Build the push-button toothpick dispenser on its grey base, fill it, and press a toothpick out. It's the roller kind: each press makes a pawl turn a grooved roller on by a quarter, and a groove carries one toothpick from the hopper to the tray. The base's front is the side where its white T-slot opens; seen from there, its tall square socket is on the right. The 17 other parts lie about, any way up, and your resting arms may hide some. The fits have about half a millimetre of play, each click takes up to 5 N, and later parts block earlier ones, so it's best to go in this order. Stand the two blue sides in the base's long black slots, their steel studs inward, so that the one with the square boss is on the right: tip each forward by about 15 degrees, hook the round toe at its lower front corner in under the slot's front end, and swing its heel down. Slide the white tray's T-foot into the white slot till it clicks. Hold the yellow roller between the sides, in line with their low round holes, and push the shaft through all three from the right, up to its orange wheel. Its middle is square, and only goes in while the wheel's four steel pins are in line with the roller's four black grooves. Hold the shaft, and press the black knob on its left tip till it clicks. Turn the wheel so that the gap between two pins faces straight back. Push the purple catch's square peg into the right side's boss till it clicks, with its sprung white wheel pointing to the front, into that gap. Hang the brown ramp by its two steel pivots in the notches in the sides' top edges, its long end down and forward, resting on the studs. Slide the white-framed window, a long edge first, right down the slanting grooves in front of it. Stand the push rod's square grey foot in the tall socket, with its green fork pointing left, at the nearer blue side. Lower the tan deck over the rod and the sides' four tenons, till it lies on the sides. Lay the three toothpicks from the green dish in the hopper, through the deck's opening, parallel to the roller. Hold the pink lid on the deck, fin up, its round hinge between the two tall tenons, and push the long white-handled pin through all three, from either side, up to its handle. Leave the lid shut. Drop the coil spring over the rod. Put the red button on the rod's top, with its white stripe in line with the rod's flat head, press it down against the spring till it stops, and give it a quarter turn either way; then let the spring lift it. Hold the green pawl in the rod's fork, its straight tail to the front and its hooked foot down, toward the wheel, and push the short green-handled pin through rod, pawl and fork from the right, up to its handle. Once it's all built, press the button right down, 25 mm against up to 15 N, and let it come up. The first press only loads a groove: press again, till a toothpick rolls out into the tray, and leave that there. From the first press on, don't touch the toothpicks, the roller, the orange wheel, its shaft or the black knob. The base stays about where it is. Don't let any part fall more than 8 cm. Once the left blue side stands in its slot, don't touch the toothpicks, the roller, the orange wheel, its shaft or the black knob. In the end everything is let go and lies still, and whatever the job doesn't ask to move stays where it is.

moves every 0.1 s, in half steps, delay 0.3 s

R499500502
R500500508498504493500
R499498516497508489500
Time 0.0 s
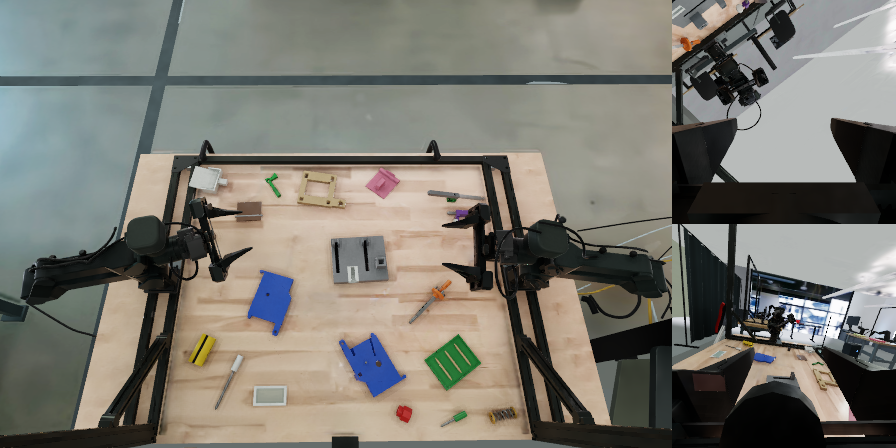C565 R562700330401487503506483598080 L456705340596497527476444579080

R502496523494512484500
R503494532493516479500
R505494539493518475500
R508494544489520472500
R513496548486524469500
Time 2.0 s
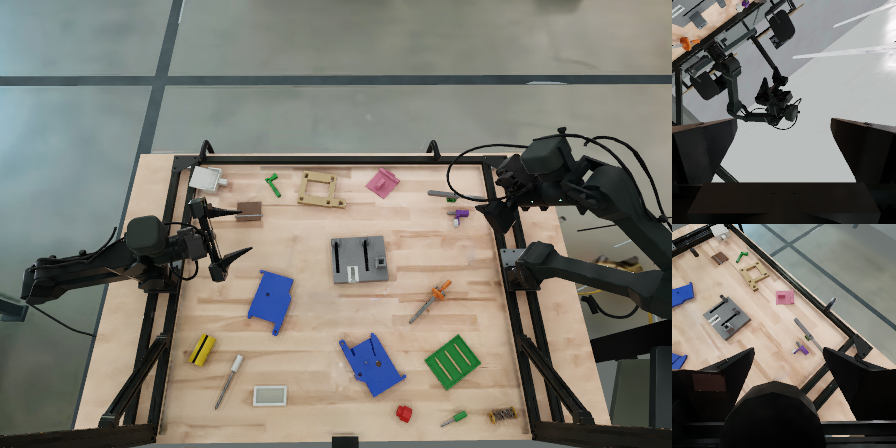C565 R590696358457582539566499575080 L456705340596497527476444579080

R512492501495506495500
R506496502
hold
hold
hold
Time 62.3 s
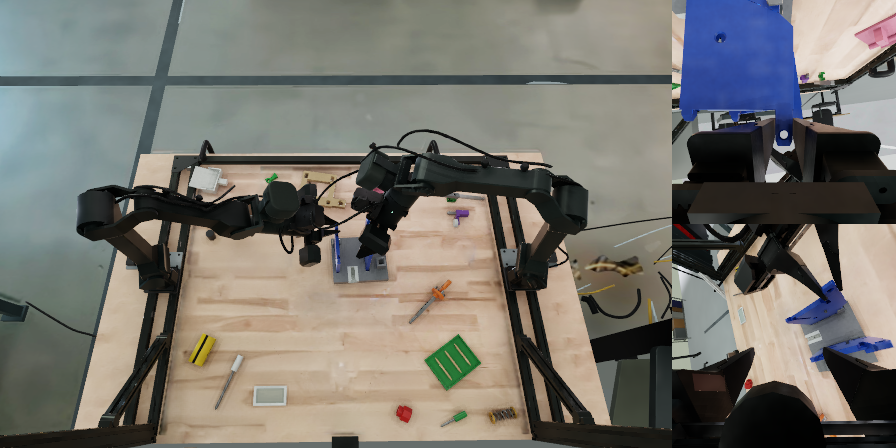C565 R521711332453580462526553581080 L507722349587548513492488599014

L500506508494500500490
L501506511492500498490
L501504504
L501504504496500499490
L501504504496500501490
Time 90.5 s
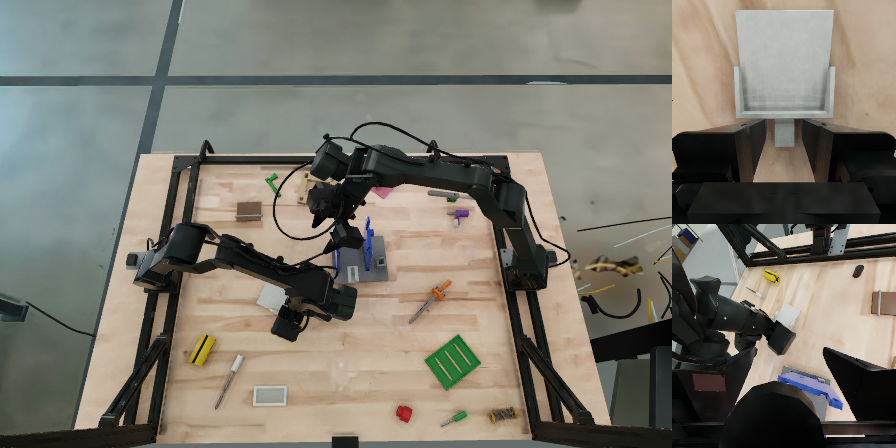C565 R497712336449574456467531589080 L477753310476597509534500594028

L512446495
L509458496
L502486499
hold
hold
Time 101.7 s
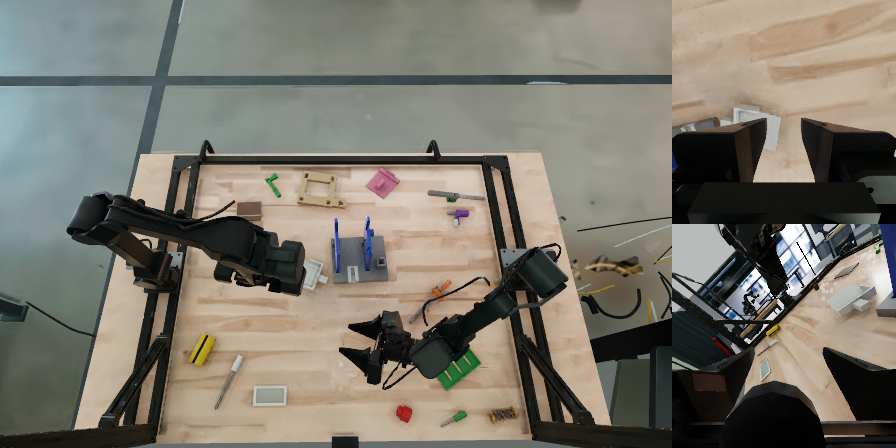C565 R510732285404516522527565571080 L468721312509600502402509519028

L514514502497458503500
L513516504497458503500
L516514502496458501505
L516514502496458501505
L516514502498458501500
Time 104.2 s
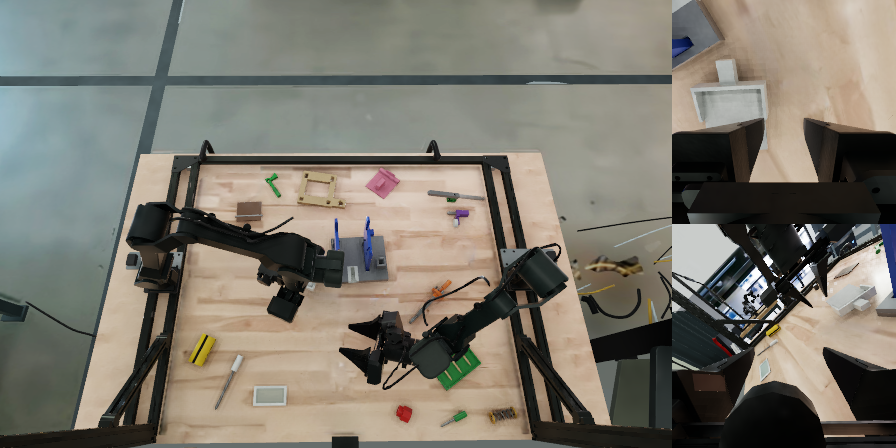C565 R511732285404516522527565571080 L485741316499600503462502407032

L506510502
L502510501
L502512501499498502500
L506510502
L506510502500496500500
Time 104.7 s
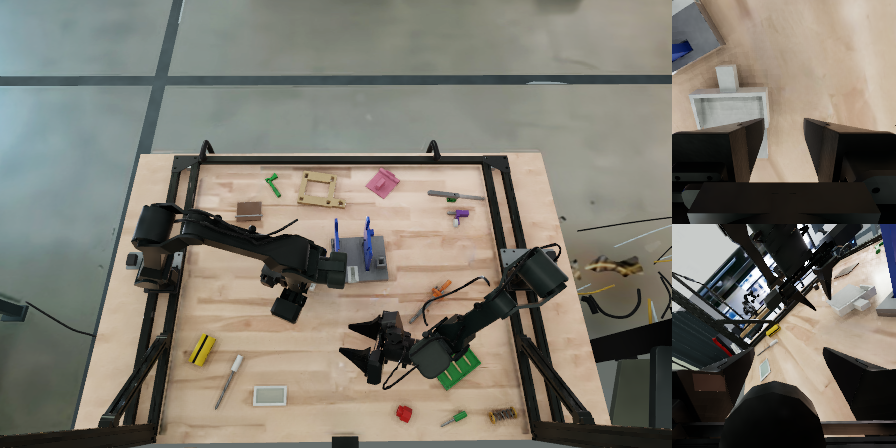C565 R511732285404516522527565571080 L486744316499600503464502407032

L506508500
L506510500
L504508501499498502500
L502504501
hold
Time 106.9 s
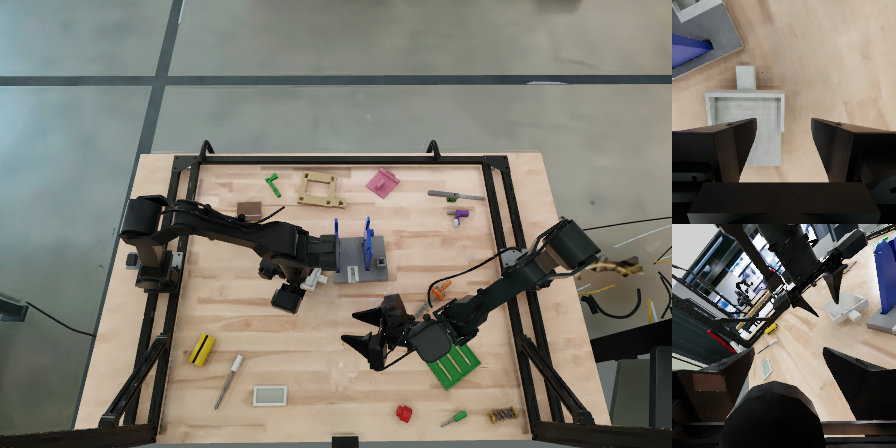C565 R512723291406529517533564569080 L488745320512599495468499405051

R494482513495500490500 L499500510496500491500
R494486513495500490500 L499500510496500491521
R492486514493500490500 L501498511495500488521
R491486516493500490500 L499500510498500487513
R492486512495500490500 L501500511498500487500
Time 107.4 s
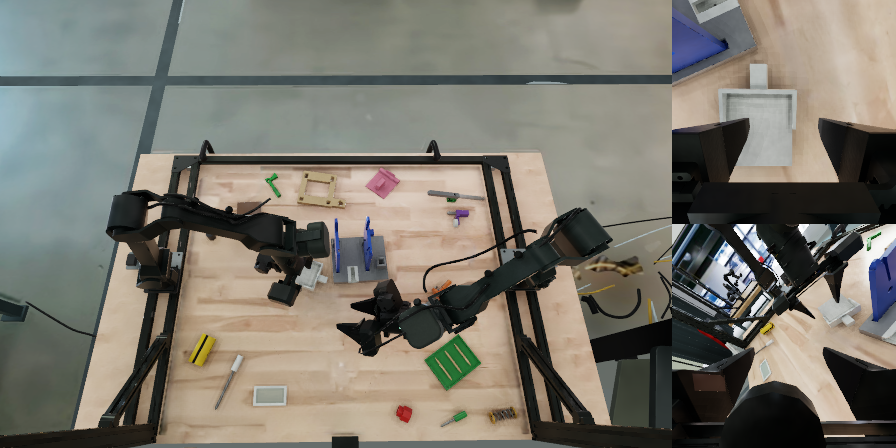C565 R510719295410540515539564566080 L487744323522597491469498405062

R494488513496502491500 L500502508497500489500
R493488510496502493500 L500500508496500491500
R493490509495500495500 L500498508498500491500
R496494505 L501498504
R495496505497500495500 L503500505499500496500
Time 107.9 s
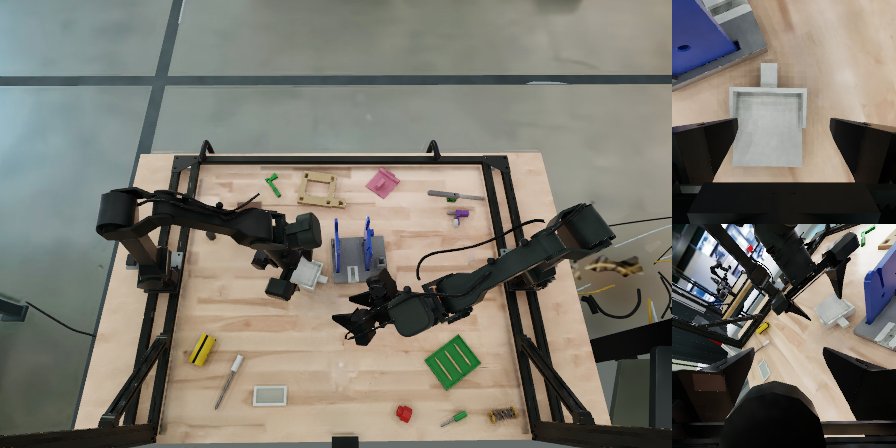C565 R508716298414548514546563563080 L487745326532594488469498405078

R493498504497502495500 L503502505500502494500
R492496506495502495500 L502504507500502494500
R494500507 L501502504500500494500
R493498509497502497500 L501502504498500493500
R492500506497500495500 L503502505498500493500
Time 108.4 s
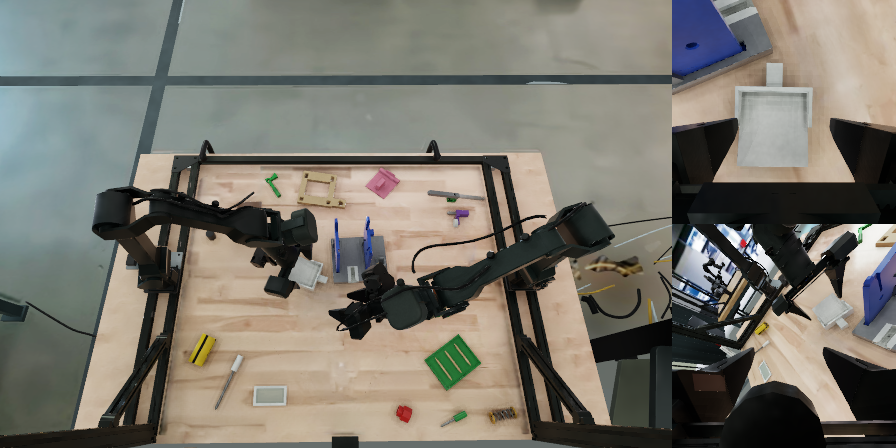C565 R507714300416552514549563560080 L487745328536592487469499405078

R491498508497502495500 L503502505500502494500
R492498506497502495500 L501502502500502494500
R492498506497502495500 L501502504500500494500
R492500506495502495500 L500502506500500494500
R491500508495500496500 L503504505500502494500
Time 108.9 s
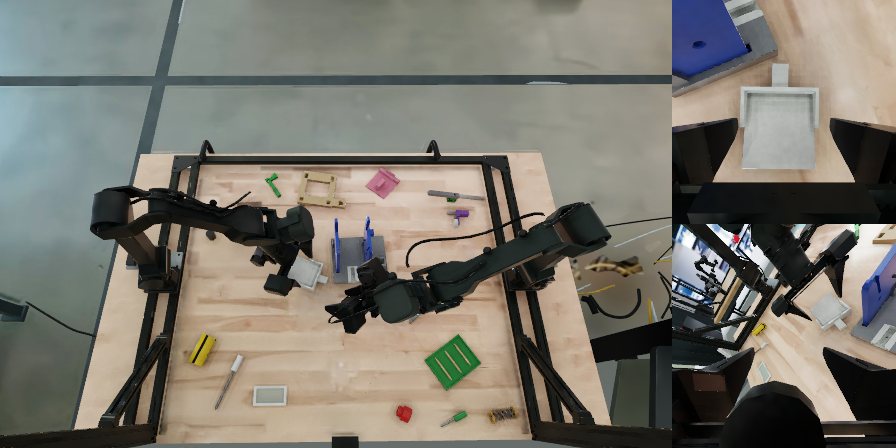C565 R505714302418556513552563558080 L488746329541590486469500405078

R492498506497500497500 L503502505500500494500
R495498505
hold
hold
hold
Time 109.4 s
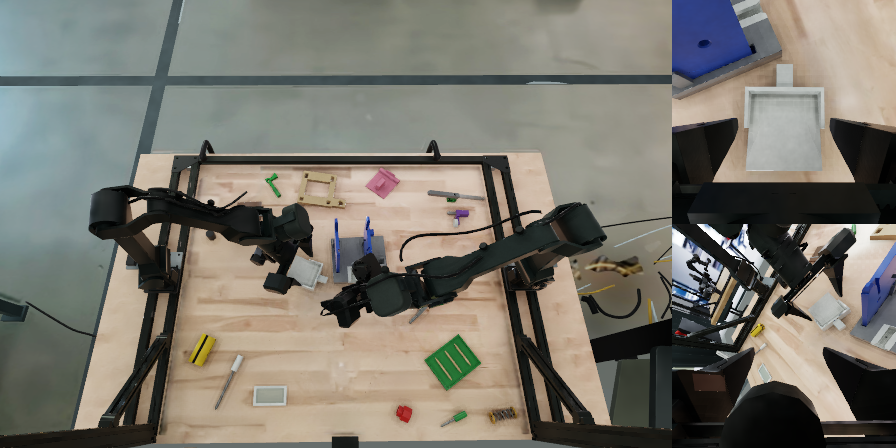C565 R504714304420559512555563555080 L488746330545588486468501405078

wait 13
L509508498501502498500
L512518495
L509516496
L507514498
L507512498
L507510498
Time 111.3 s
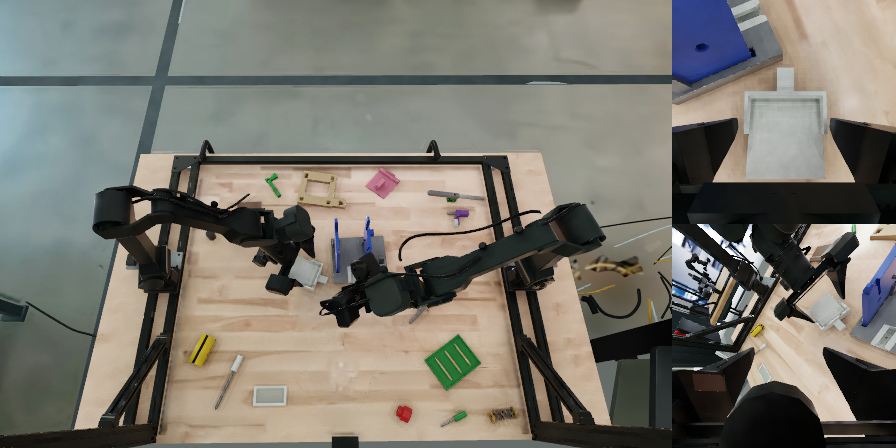C565 R503714304420559512555563555080 L489748329546587486468502405078

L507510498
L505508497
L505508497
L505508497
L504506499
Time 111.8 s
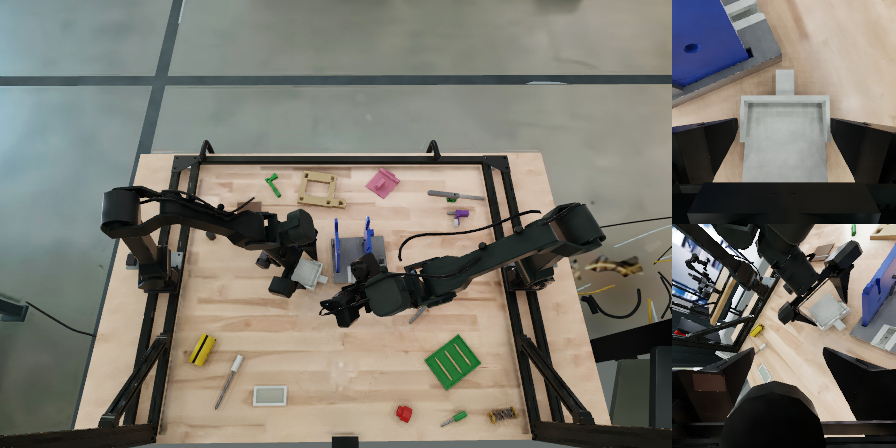C565 R503714304420559512555563555080 L491751329546588486468502405078

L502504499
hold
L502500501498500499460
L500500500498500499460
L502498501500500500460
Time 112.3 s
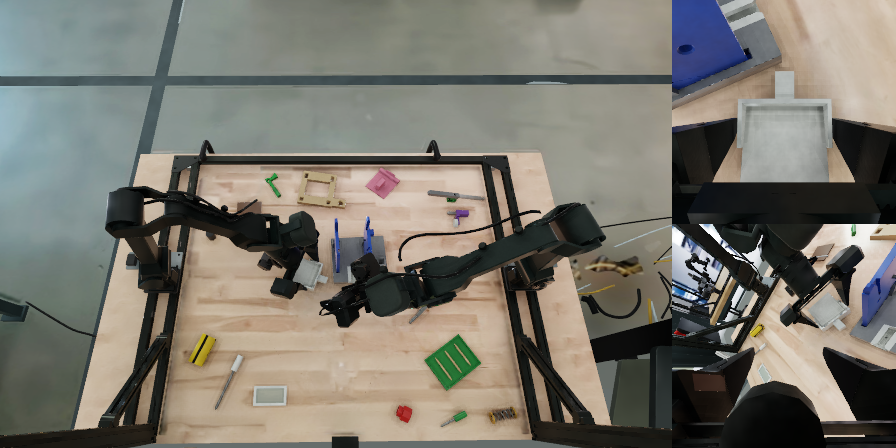C565 R503714304420559512555563555080 L492752328546588486468502405078

L500502500500500500460
L500500500500500500460
hold
hold
hold
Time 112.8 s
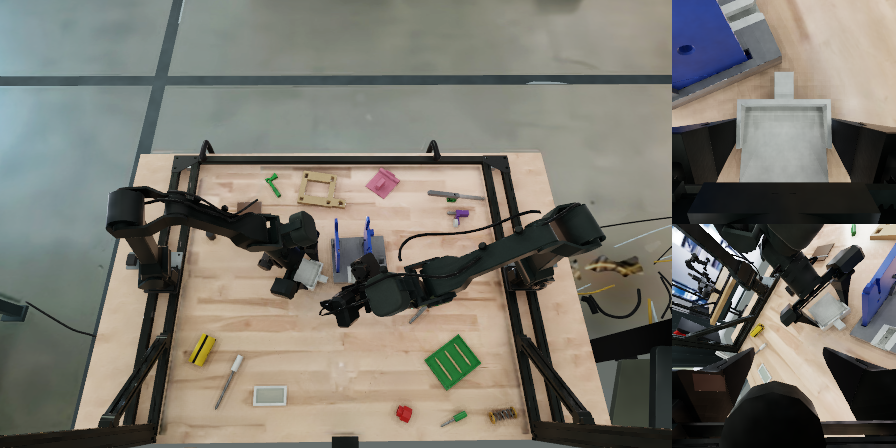C565 R503714304420559513555563555080 L492752328546587485468501405073

hold
R506490493497494497488 L500494500
R510480488495488496488 L500488500
R512472487494484498492 L500482500
R512474487494482498500 L502480501
R509478490496486499500 L502486501
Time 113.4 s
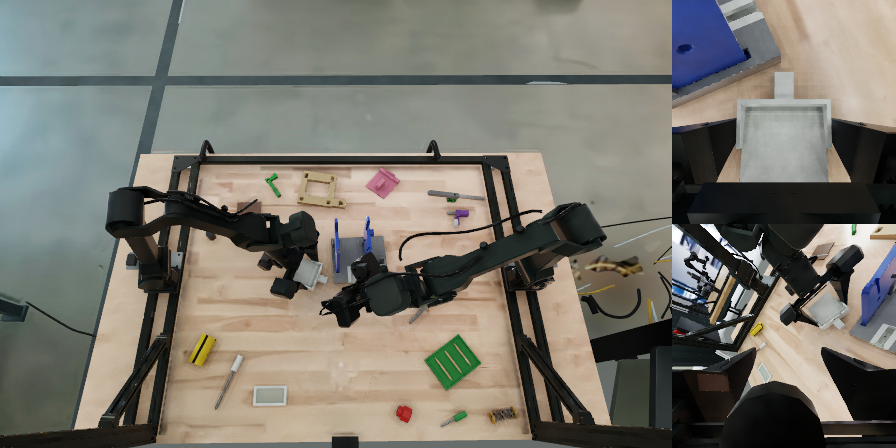C565 R504713303421560510555563555073 L491752328546588485468501405073

R504484493496490499473 L502482492498502499490
R504488493496490499473 L502476484498504499490
R504488493496490499483 L502474484498504501490
R503486490496490499500 L502472484496504501490
R502488492496490499500 L502472484496504501490
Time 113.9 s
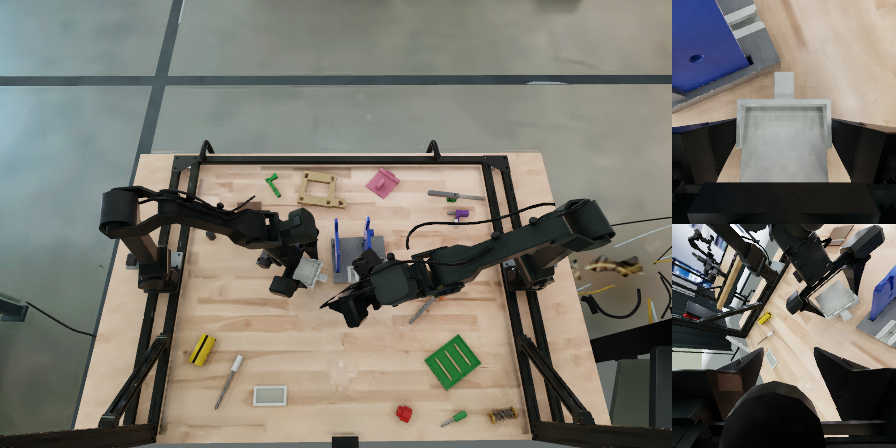C565 R506708300422562498550564558051 L491748328546588484467500406073

R502488492496490499500 L503472482498506499490
R502486492498490501500 L503474482498506499490
R502490494498492501500 L502476484498504501490
R500490492496490501492 L502478484493504504490
R499490489494488498492 L501476482488504505490
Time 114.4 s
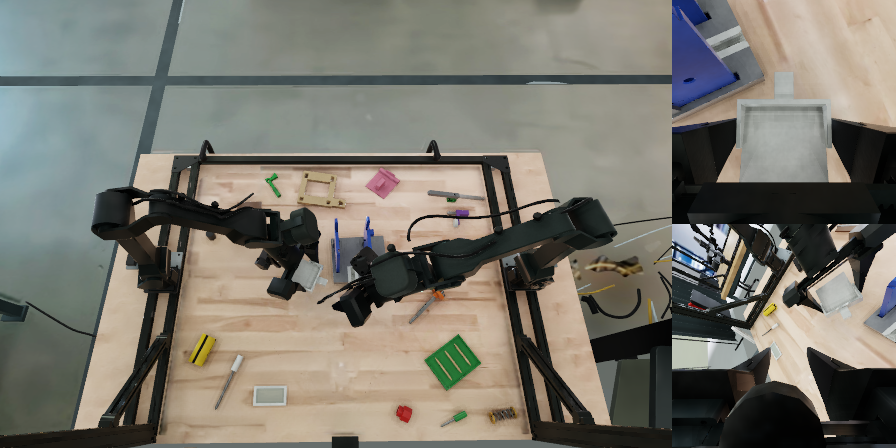C565 R507706299423563489546566560041 L492742324544588481464497407073

R498490485494484500495 L502476480486504504490
R496490486496484501500 L502476480486504506490
R496492486496486501500 L502476478486504506490
R496492491498492501500 L502484486491502504490
R499498496 L501486488491502504490
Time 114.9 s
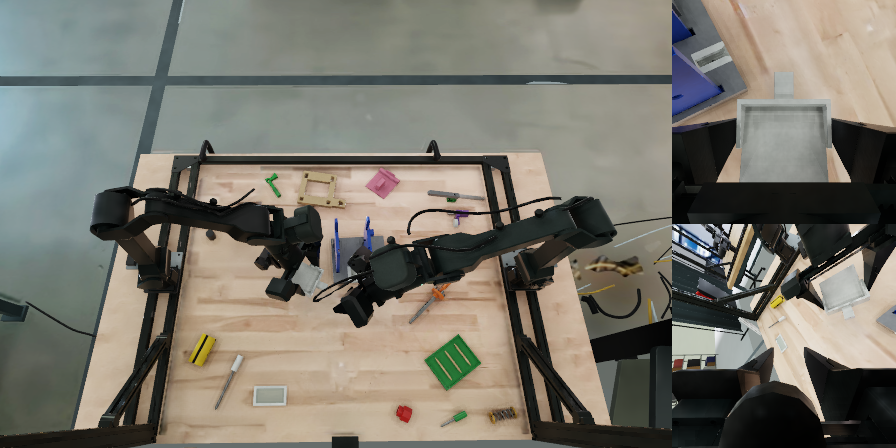C565 R507703296425562479540569561034 L492737320540587473461490409073

L501482484486502506490
L502476480481502509490
L502476478481502509490
L502474478481504507490
L502474478481502507490
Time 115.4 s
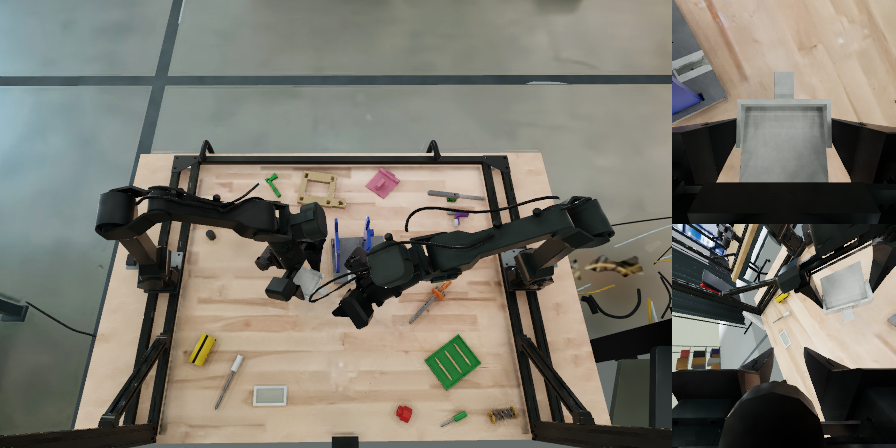C565 R507702294426561473536570561034 L492732315534585461460476412073

L502476480481502509490
L503480482483502508490
L503478482483502508490
L501478482481502509490
L502474480478500510490
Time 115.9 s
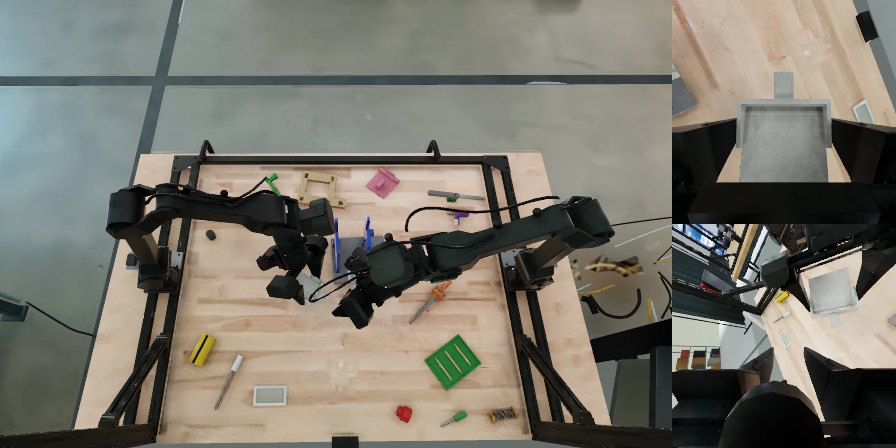C565 R506702294426561473536570561034 L493726310527580447461459418073

L503478482483500508490
L503478482484502506490
L503478482483502508490
L503476482483502508490
L502476484486502506490
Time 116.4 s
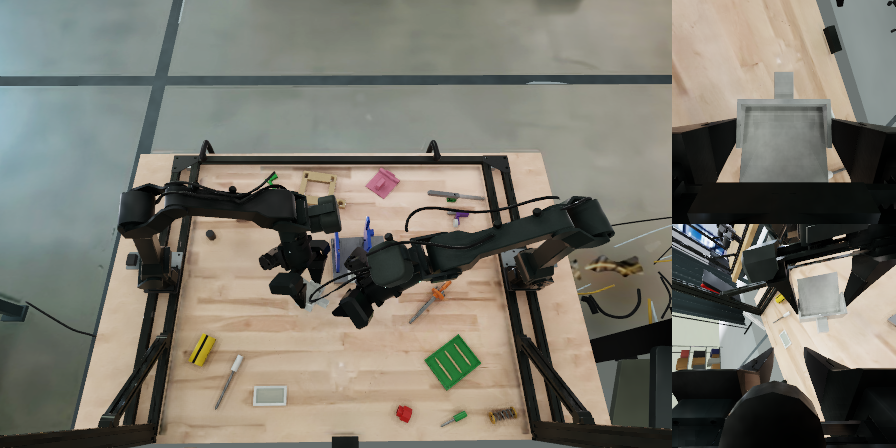C565 R506702294426561473536570561034 L493721305521573435465444425073

L502480486488502505490
L503482488493502504490
L505484489
L505482489
L507486491498502499490
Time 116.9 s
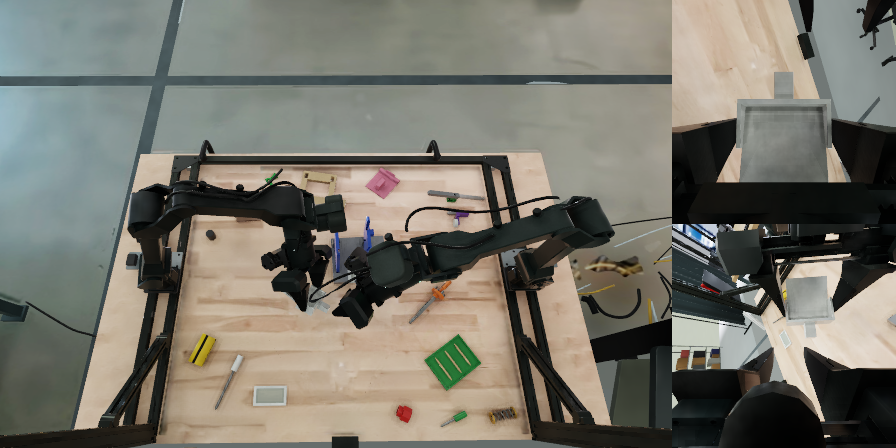C565 R506702294426561473536570561034 L494716302517566427467433433073

L504486493
L504488493
L504488493498502499490
L505488495
L504490495
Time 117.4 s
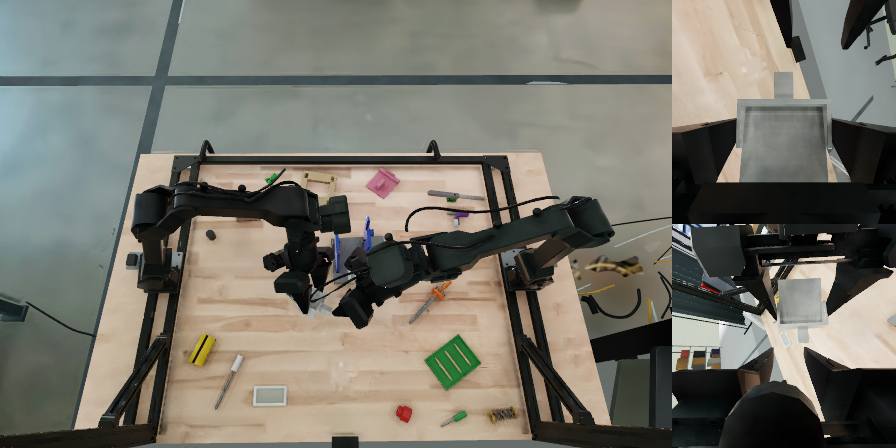C565 R506702294426561473536570561034 L495713300515565425468432435073

L504490495500502500490
L504490493
L504490495
L502492494498502499490
L502492494
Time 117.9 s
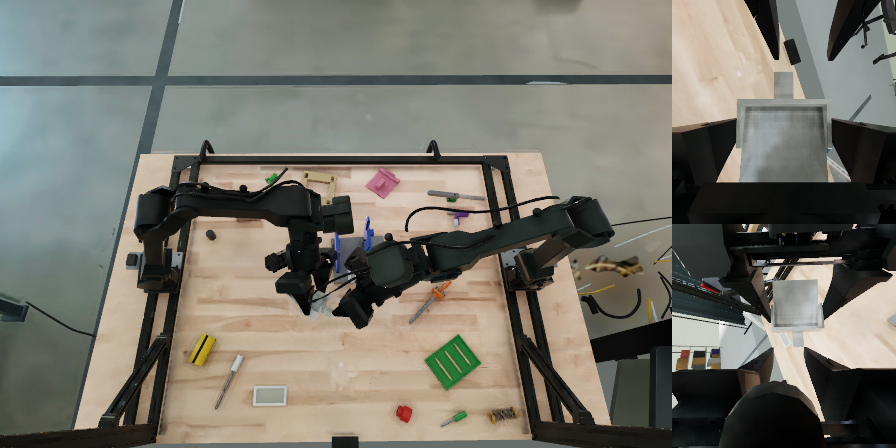C565 R506702294426561473536570561034 L496710298514564424467431436073

L504490495
L504488495500502500490
L504490495
L501496496
hold
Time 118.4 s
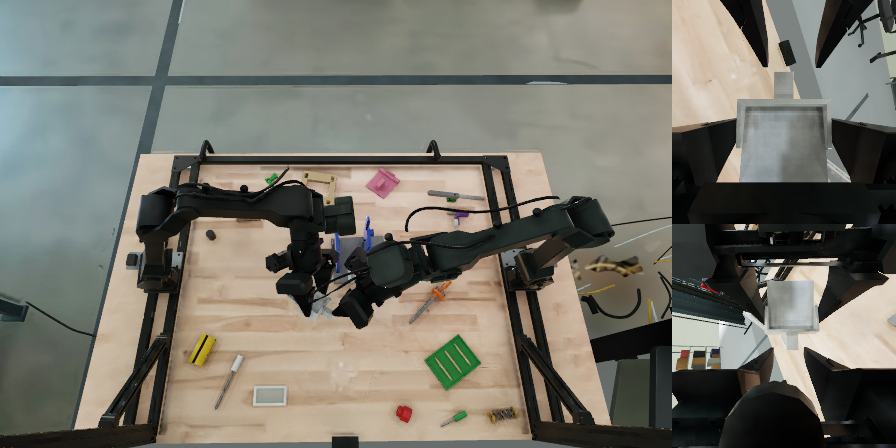C565 R506702294426561473536570561034 L497708297513563424466430436073

hold
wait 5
R496504499501498498500
R492508498
R492508498
R492508498500498500500
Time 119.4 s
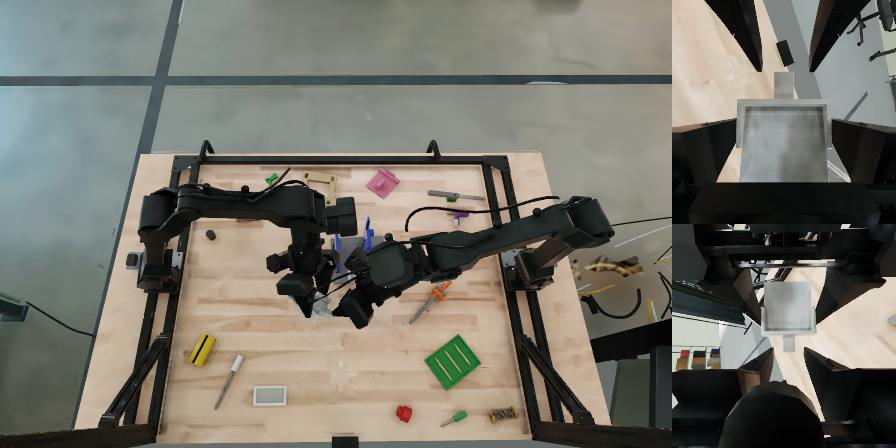C565 R506702294426562473536570562034 L497707296512563424466430437073

R492506498
R493506494
R493504496
R491504495
R490504497
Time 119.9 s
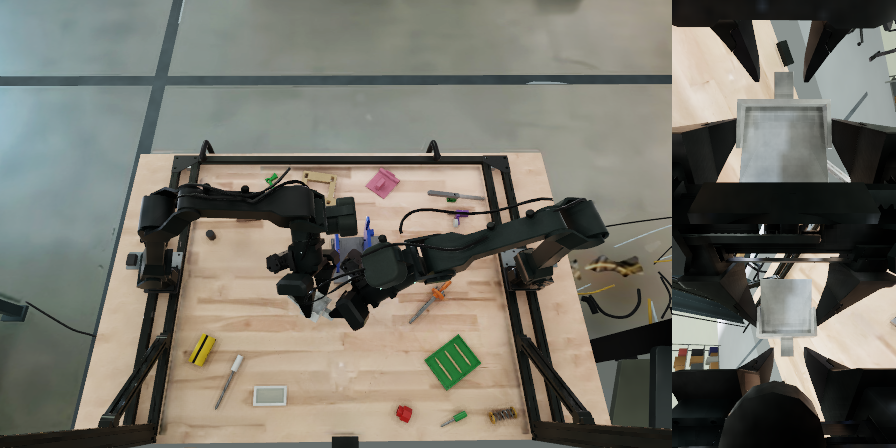C565 R505704294427562473536570562034 L497707296512563424466430437073

R492504498
R495506496
R493504496
R490504497
R493502496
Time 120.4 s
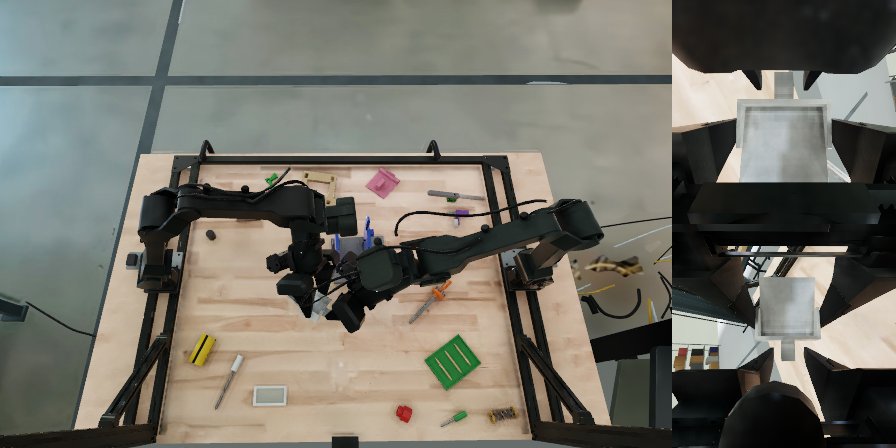C565 R503706293427562472535570562034 L497707296512563424466430437073

R497500497
hold
R498500499500498500466
R500500500500498500466
R500500500500500500479
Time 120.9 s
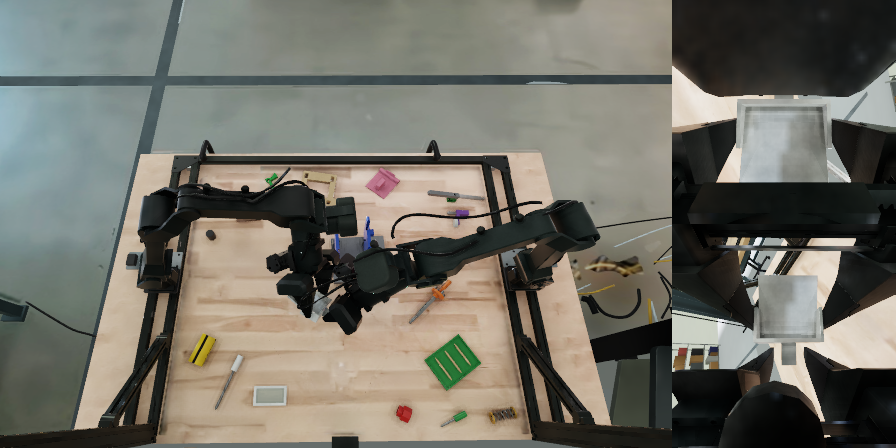C565 R502707292427562472535570563034 L497707296512563424466430437073

R500500500500500500485
R501500498500500500485
R500500500498500499485
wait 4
L502498501500500500514
L500500500499500502506
L500500500500500500506
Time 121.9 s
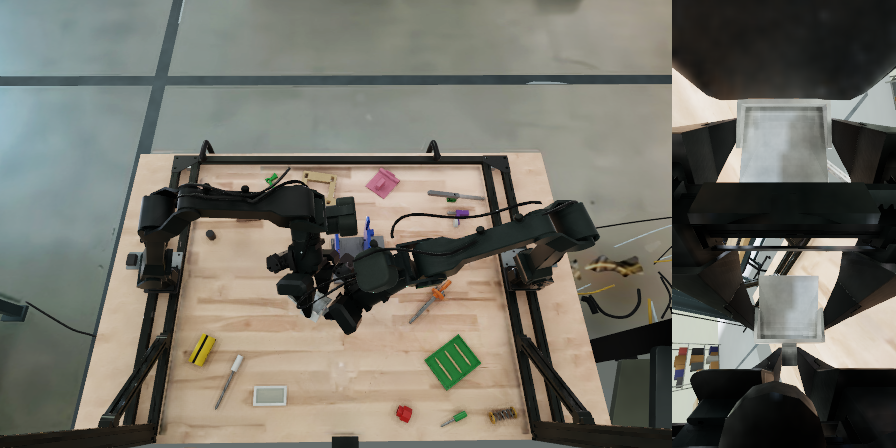C565 R502707292427562472535570563016 L497707296512563424466430437073

hold
hold
hold
L499492510
L496484520
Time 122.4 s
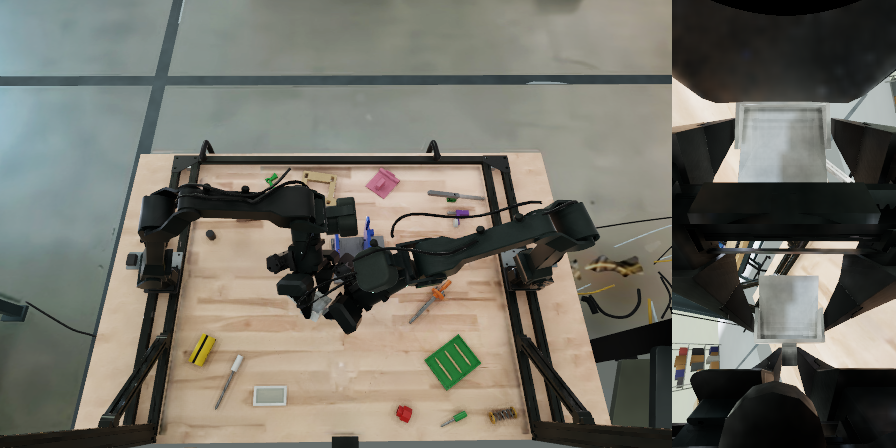C565 R502706292427562472535570562016 L497707296512563423466430437078

L496484522
L496486520
L496486520
L496484520
L492488521504500499500
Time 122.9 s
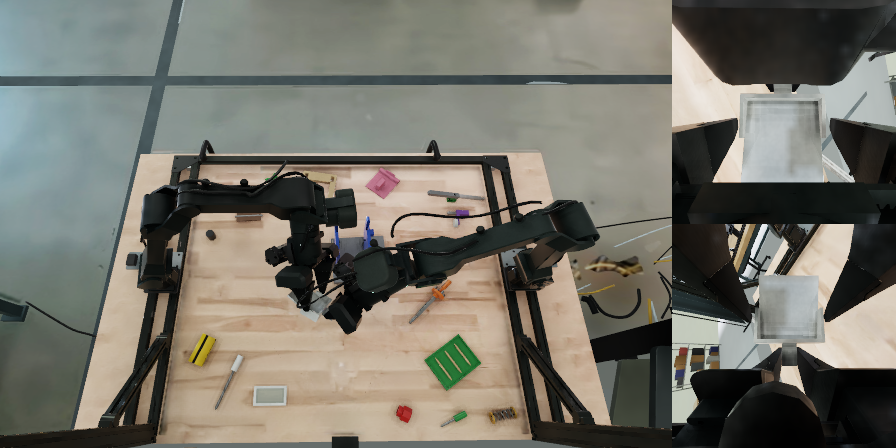C565 R502706292427562472535570562016 L497704299512563424466430437078

L485490523507498496500
L483492524510498495500
L483492524512498495500
L483492522512498495500
L484492520510498495500
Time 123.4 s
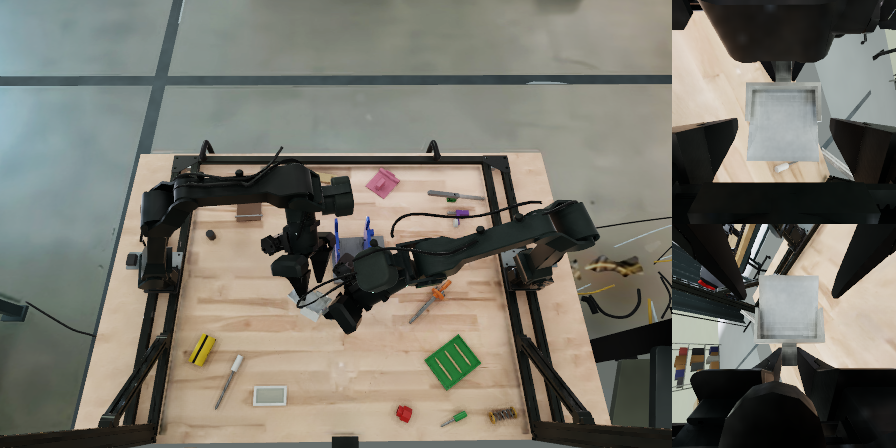C565 R502707292427562472535570562016 L495701305514565425466433435078

L481498522512498495500
L481502524514498494500
L481502524514498494500
L481502522514500494500
L482502520514500496500
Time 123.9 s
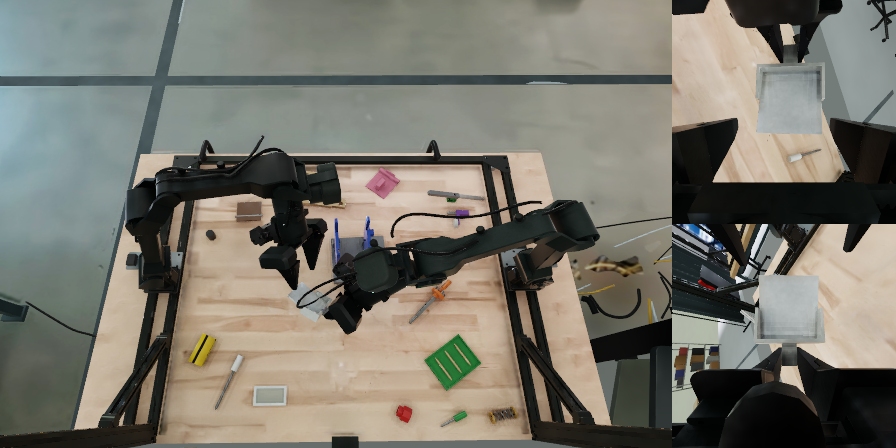C565 R502707292427562472535570562016 L490699310518572432464441428078

R502502501501504496490 L479504521514500494500
R506504502501508490490 L479506521516500494500
R505502504499510487490 L479510521516500494500
R505500504499510487490 L477508521516500494500
R505500504499506489490 L482506518514500496500
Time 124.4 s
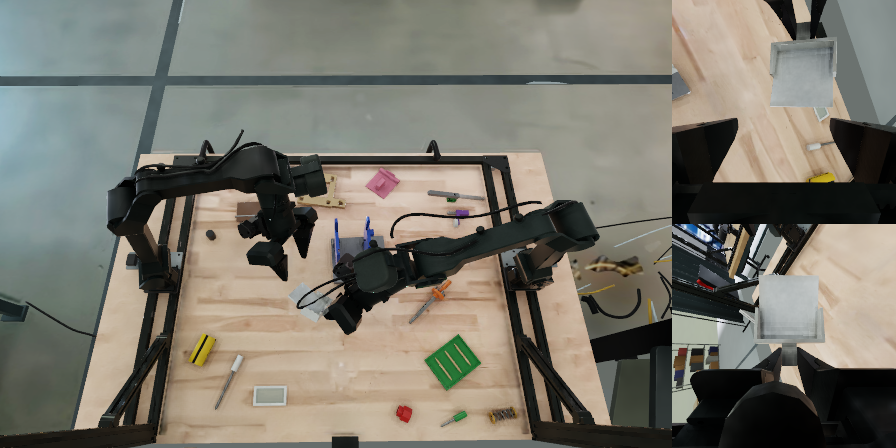C565 R502707292428564473537569562016 L485699316522578442461452421078

R506504502501508490490 L485512516514500496500
R506512502501508488490 L484520514514502496500
R506512502501510488490 L484522514514502496500
R505512504499510487490 L484522514514502496500
R505510504501510490490 L488518513513502498500
